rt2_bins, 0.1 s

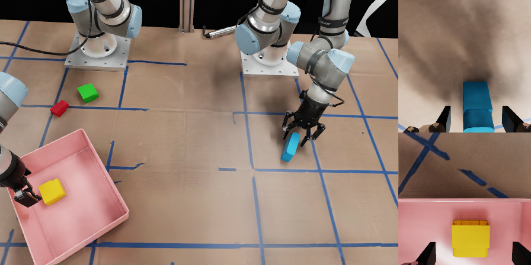R 653 -417 97, 0 0 -100, -83 -56 0, 85. L 450 395 34, 45 -22 -87, 44 90 1, 60. Camera 877 -5 825, -49 7 -87, 1 100 7

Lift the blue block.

0 128 128 142 128 128 128 8 128 128 128 128 128 129 197
